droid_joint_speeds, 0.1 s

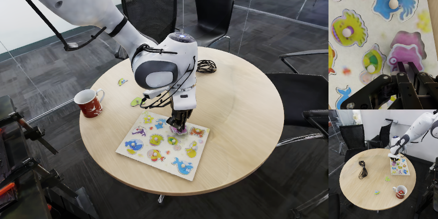R joints -3 69 -14 -83 21 146 55, 624 -181 35, -7 0 -100, 99 12 -7, 12. Camera 341 -493 589, 39 56 -73, 75 -65 -9

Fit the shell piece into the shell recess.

[0.05, -0.02, 0.01, -0.05, 0.01, 0.02, 0.06, 0.99]
